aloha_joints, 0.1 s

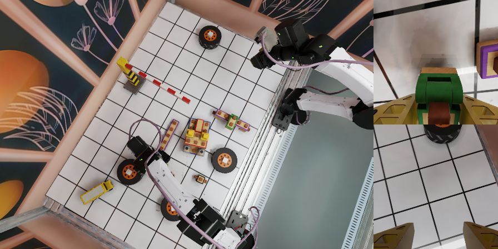R joints -19 55 51 -51 -1 -1, 240 -379 182, 54 -16 -83, -29 -96 0, 47. L joints -18 129 104 -67 0 -7, 407 177 37, -3 2 -100, -19 -98 -1, 31. Camera 302 123 924, 8 -16 -98, -89 -46 0
[-0.314, 2.258, 1.820, -1.163, -0.003, -0.117, 0.33, -0.323, 0.951, 0.887, -0.899, -0.025, -0.017, 0.51]

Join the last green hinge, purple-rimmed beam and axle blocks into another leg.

[-0.364, 2.255, 2.087, -1.396, 0.008, -0.246, 0.20, -0.323, 0.951, 0.887, -0.899, -0.025, -0.017, 0.51]
